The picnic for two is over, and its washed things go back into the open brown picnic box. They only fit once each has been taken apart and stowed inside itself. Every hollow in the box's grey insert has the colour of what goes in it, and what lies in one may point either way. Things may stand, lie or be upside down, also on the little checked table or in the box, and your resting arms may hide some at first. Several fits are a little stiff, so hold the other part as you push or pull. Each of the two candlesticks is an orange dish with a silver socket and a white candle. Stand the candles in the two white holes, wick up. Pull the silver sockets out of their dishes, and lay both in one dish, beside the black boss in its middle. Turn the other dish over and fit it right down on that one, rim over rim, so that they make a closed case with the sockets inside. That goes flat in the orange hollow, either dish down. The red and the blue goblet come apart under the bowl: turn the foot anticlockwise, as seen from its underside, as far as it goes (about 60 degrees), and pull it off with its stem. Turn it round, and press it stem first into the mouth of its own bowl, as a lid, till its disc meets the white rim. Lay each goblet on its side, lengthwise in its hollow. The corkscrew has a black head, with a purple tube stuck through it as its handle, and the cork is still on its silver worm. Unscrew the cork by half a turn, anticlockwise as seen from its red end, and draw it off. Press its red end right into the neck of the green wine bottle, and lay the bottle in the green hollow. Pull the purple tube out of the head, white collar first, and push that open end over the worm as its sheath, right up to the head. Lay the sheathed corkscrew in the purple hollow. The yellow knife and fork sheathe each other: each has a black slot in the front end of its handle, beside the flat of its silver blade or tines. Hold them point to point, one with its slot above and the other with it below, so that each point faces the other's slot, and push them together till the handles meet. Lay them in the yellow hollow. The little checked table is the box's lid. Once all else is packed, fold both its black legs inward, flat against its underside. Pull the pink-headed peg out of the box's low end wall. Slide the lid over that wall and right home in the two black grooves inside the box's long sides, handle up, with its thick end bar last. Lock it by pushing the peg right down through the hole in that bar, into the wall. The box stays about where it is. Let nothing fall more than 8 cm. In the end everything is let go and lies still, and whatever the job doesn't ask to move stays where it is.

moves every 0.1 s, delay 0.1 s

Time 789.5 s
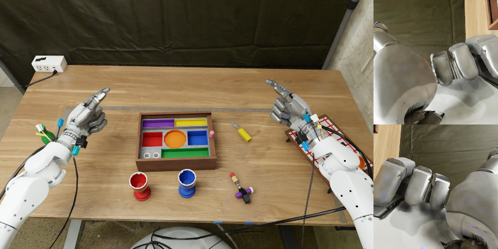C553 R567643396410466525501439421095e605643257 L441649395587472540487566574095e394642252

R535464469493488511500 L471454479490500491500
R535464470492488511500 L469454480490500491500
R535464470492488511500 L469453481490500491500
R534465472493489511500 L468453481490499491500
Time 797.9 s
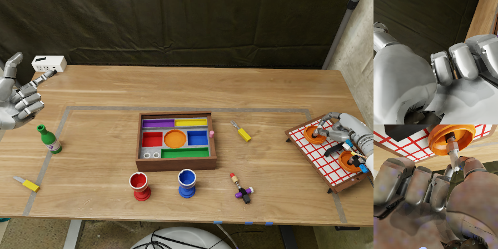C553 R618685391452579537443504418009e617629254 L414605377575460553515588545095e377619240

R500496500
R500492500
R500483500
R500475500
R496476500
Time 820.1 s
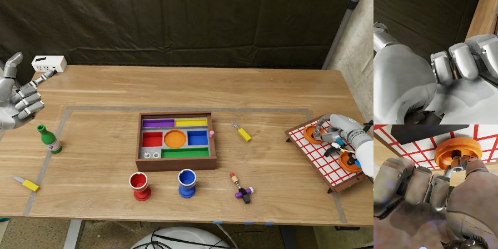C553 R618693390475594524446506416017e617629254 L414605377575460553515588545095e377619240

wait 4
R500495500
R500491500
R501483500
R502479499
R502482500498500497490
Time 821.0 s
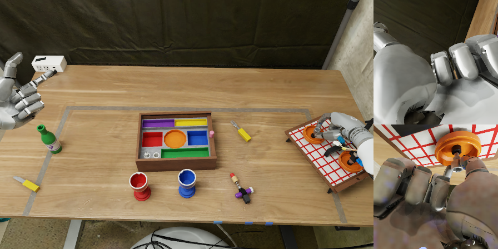C553 R618690390474594523446506416017e617628254 L414605377575460553515588545095e377619240

R502489500497501495490
R502493502495501491490
R502496503493501488490
R501495505491502485490
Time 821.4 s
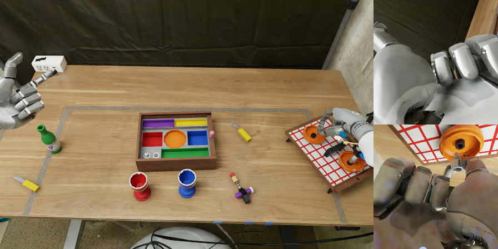C553 R619686390484597518445506417017e619624255 L414605377575460553515588545095e377619240

R500493506490502484490
R499492508491502483490
R500491509491502483490
R499492509491502484490
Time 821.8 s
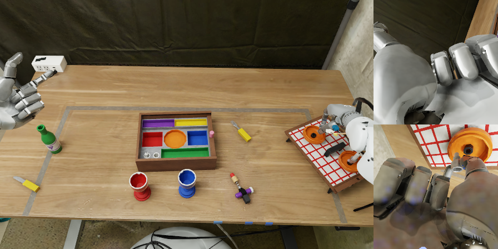C553 R621686390507600503443506418017e619621263 L414605377575460553515588545095e377619240

R499490510491502484490e490505530
R498492510493502487490
R497495509494501490490
R500503506496501493490
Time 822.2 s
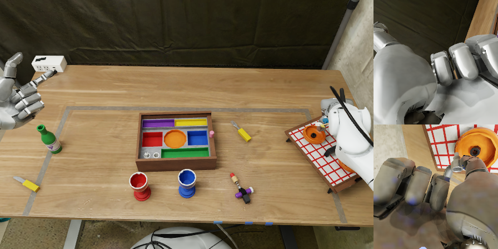C553 R621684392528595490442508419017e616623273 L414605377575460553515588545095e377619240

R499508505498501496490
R499508502
R500507501
R501506501
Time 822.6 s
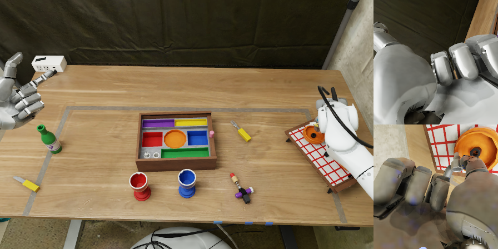C553 R621687394533593487442509419017e614624277 L414605377575460553515588545095e377619240

R501508500
R500508500
R501508499
R500508499
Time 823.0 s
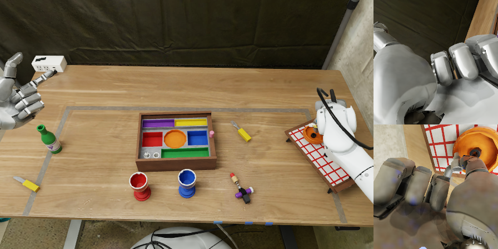C553 R621689394533593487442509419017e613625277 L414605377575460553515588545095e377619240

R501508499
R500506499
R501504499
hold
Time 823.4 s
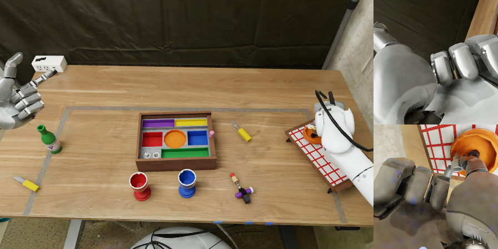C553 R621692394533593487442509419017e613626277 L414605377575460553515588545095e377619240

R501501499500500500514
R500501499500500500505
hold
hold
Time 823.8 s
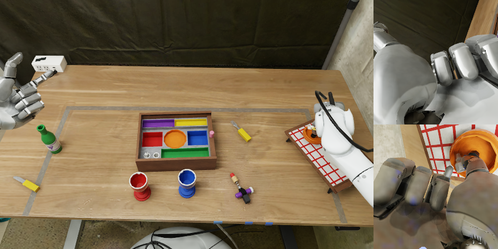C553 R621692394533593487442509419020e613626277 L414605377575460553515588545095e377619240

hold
hold
hold
R500500500500500500508
R500500500500500500508
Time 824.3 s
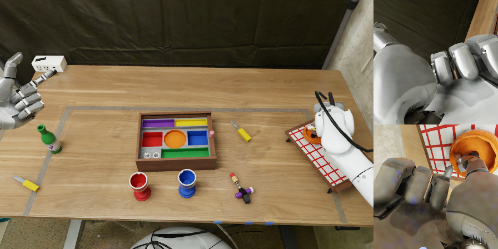C553 R621692394533593487442509419020e613626277 L414605377575460553515588545095e377619240

hold
hold
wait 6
R500495500
R500491500
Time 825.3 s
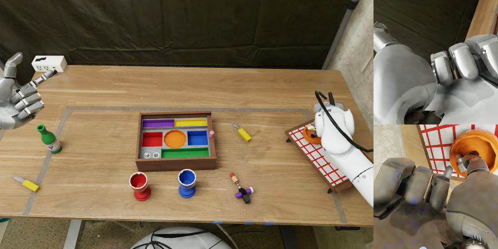C553 R621692394533593487442509419023e613626277 L414605377575460553515588545095e377619240

R501485500
R501480501
R497482497501500501500
R493486493502500502500
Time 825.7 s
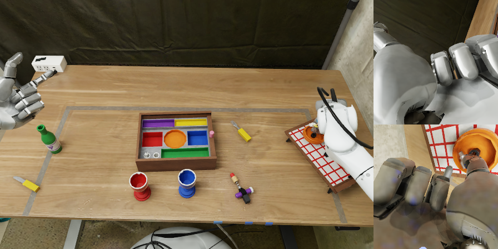C553 R621688393533593486442508419024e614625277 L414605377575460553515588545095e377619240

R490494486501500502500
R489500484500500503500
R489502485
R492501488500500502500
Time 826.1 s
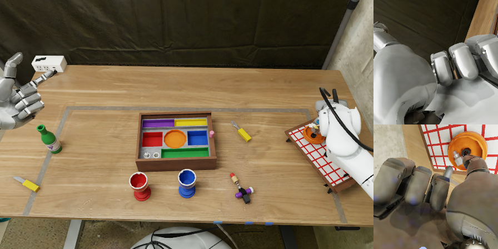C553 R617684389529595489442508419024e616623273 L414605377575460553515588545095e377619240

R494501491
R496500492501501501500
R495500493
R495501493
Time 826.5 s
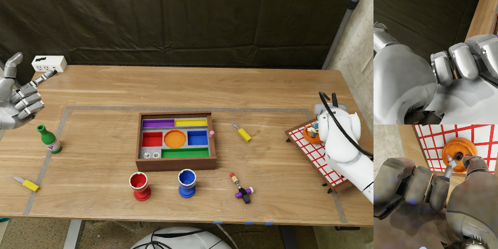C553 R614684386527596489441508420024e617622270 L414605377575460553515588545095e377619240

R496501494500500501500
R496500494
R498500496
R499500498e499504496
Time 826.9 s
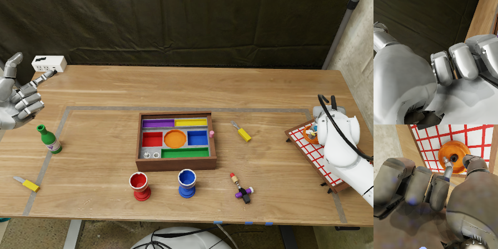C553 R612684384526596490441508420024e618622269 L414605377575460553515588545095e377619240

Re499504497
hold
R500502499
hold
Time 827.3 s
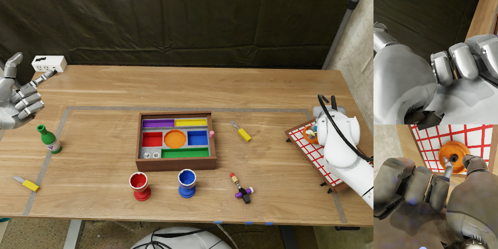C553 R612684384526596490440508420024e617623268 L414605377575460553515588545095e377619240

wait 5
R501510500
R501518500
R500522499
R499514499
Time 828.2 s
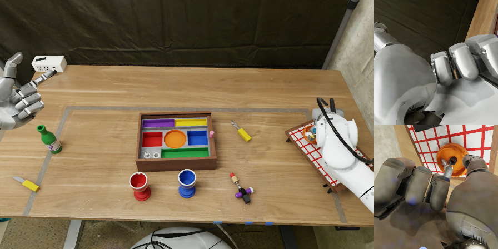C553 R613686384526596490440508420024e617624268 L414605377575460553515588545095e377619240

R499511500
R500510500
R500511499
R500510499
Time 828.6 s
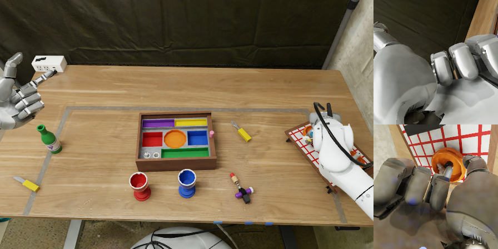C553 R612692384526596490440507420024e615627268 L414605377575460553515588545095e377619240

R499508500
R499508500
R499508500
R500507500
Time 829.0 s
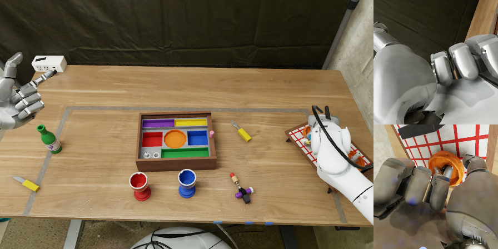C553 R612695384526596489440507420024e615628268 L414605377575460553515588545095e377619240

R500504500
R500503499
R499503499499499500475
R499503499499499500475
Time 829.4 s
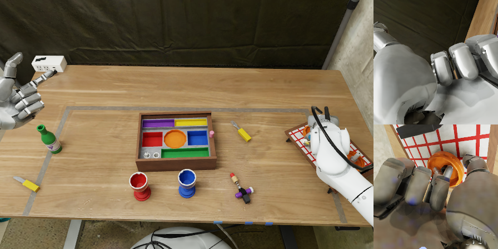C553 R612696384526596490441508420015e614628268 L414605377575460553515588545095e377619240

R500502499499500500495
hold
hold
hold
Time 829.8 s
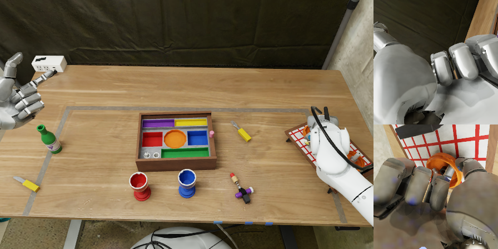C553 R612696384526596489441507420003e614628268 L414605377575460553515588545095e377619240

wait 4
R500496499
R500491499
R499483500
R500475503
R496472505502499500500
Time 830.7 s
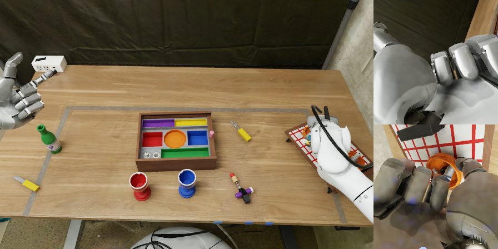C553 R611694382526596487441505419003e615627268 L414605377575460553515588545095e377619240

R491473506503498500500
R479477505503497500500
R470479504502496500500
R473483505502496500500
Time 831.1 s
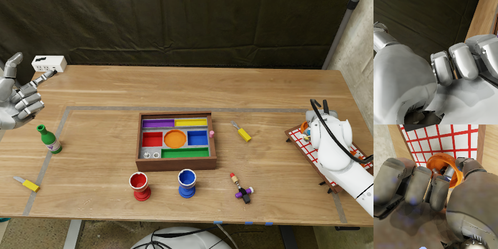C553 R606687382526596488443505418003e616625269 L414605377575460553515588545095e377619240

R472485505502495500500
R469485505502495500500
R462485505502494500500
R475488505502496501500
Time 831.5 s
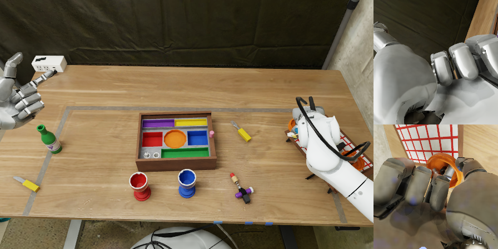C553 R594684382527596490449505414003e615626271 L414605377575460553515588545095e377619240

R475489505502496501500
R470489504502496500500
R460488504502494500500
R474490504502496501500
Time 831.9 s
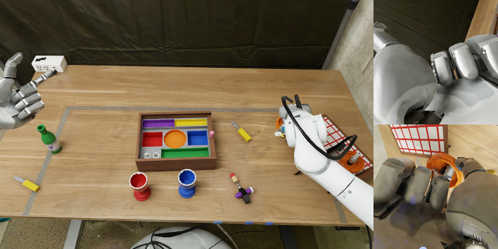C553 R583681382527596491454505411003e612628274 L414605377575460553515588545095e377619240

R475491505502496501500e497498510
R470491504502496500500e495499513
R462490504502494500500
R474491505502496501500
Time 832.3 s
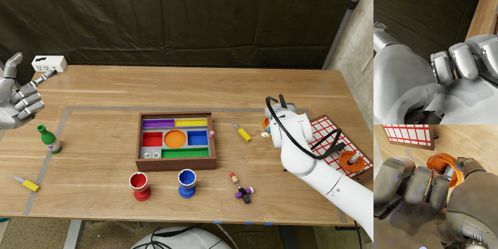C553 R572680382528596493459505409003e610629278 L414605377575460553515588545095e377619240

R475493504502496501500
R469493504502495500500
R460494503502494500500
R474494504502496501500e494498513
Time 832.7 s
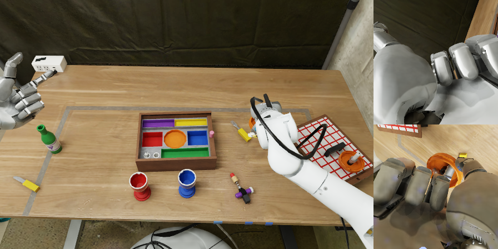C553 R561680383528596495465505406003e606632282 L414605377575460553515588545095e377619240

R474495504502496501500e495497513
R471494505502496500500
R462496504502494501500
R475496504502496501500
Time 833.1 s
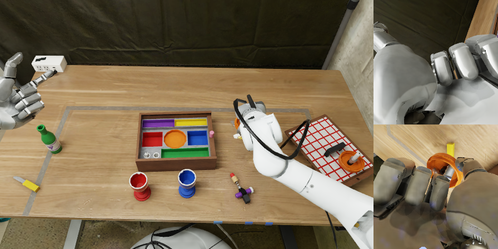C553 R549680382528596497471505404003e602633287 L414605377575460553515588545095e377619240

R476497504502496500500
R470499504502496500500e487501514
R461501503501494501500e484501517
R476497504501496501500
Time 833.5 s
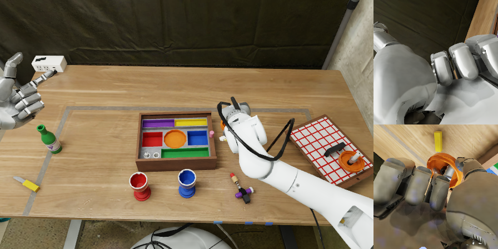C553 R538682382528596499477505403003e597635290 L414605377575460553515588545095e377619240

R476497505502497501500
R470500505502496500500
R461504502501494501500
R476500503501496501500
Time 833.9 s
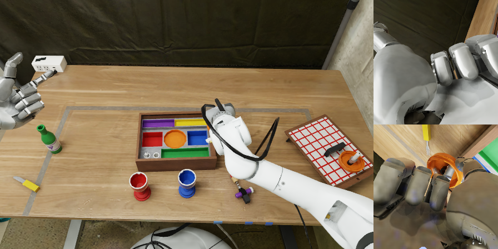C553 R527684383527596501483505402003e592636294 L414605377575460553515588545095e377619240

R477500504502497501500e489498511
R471503505502496500500e485499513
R462505504502494500500
R475500504502496501500
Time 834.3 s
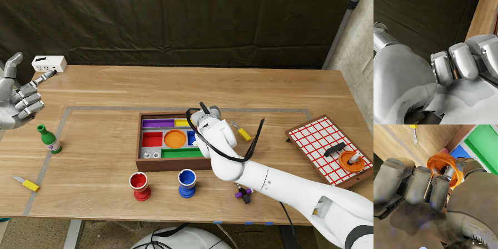C553 R516687382527596502488505401003e586637297 L414605377575460553515588545095e377619240

R477502504502497501500
R472506504501496501500
R464509502501495501500
R477503503501497501500
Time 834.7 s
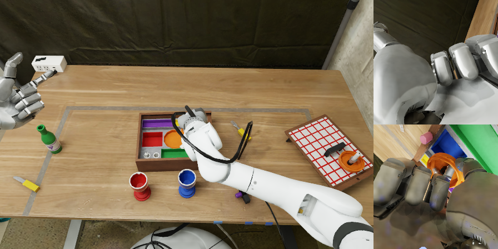C553 R507690383527596504493506400003e580639299 L414605377575460553515588545095e377619240

R481503503501497500500e489497508
R482505505502498500500e489497508
R480505504502497501500
R483503504
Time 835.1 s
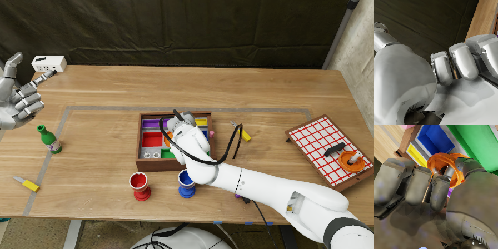C553 R498694382527596505498506400003e574639301 L414605377575460553515588545095e377619240

R491500504
R493501503
R495503503501499501500
R495504502
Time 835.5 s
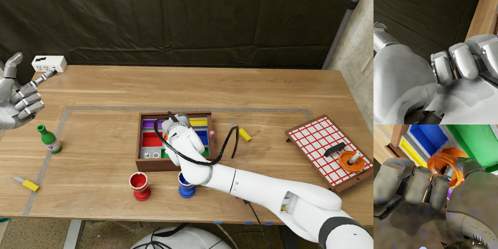C553 R494696383526596506500506400003e571640302 L414605377575460553515588545095e377619240

R496504502
R496503502
R497503502
R498504502
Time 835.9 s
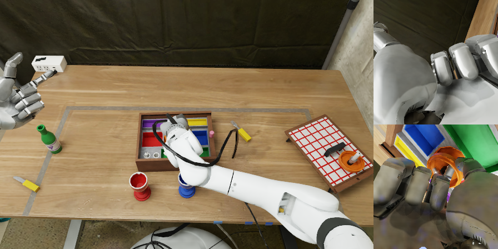C553 R493699383526596506501506400003e570640301 L414605377575460553515588545095e377619240

R498502502
R498499502
R499497502
R499497502
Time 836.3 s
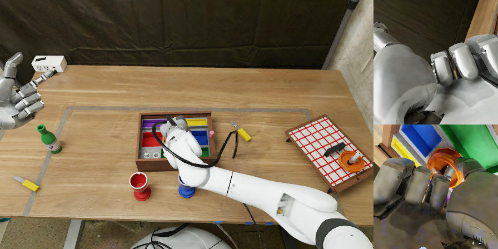C553 R492700383526596506501506400003e570641301 L414605377575460553515588545095e377619240

R499497502
R500497502
R500497502e501496503
R500498502
R501499502
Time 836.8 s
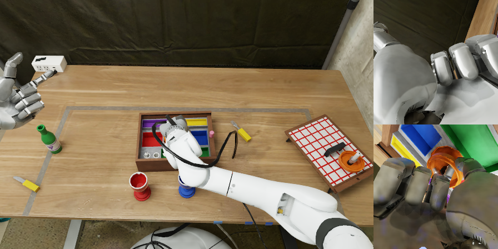C553 R492700383525597506501506400003e570641301 L414605377575460553515588545095e377619240

hold
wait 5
R501502500
R501504500
R501506499501500501500
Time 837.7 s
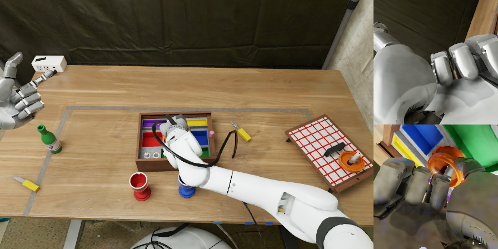C553 R492700384525596507501507400003e570640302 L414605377575460553515588545095e377619240

R500507498
R500507497
R500505498
R499504498
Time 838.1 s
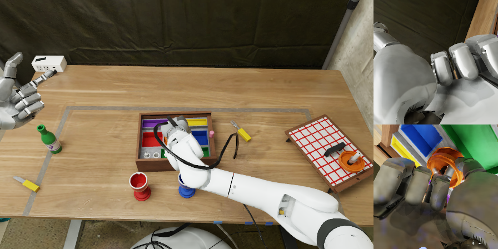C553 R493701384525597508500508400003e570641301 L414605377575460553515588545095e377619240

R499504497
R499505498
R498506498
R498505498
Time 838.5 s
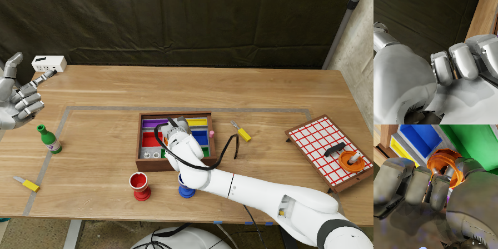C553 R493703384525597508500508400003e570641300 L414605377575460553515588545095e377619240

R497503497
R497501497
R497501497
R498501498
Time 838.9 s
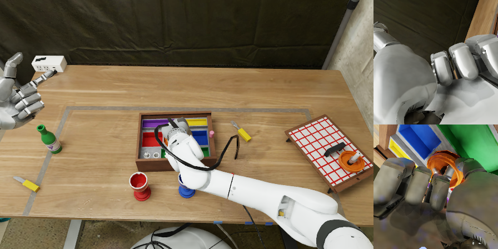C553 R493703384525597508500508400003e570642300 L414605377575460553515588545095e377619240

R498500499
hold
hold
hold
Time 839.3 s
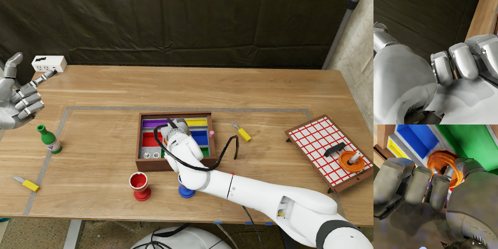C553 R492704383525597508500508400003e570642300 L414605377575460553515588545095e377619240

hold
R500500500500500500516
R501500500500500500516
R501500500500500500509
hold
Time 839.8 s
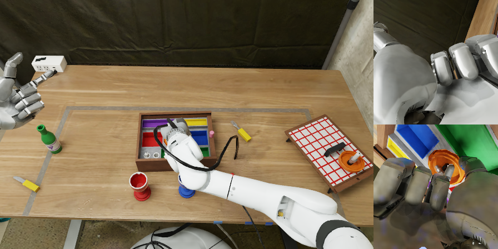C553 R492703383525597508501508400013e570642300 L414605377575460553515588545095e377619240

hold
hold
hold
R500496500
R500491500
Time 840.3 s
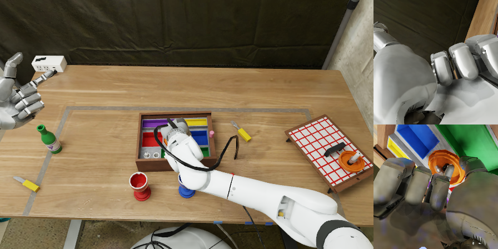C553 R492703383525597508501508400013e570642300 L414605377575460553515588545095e377619240

R501483501
R503477503
R510478502499502503500
R516481501498503504500
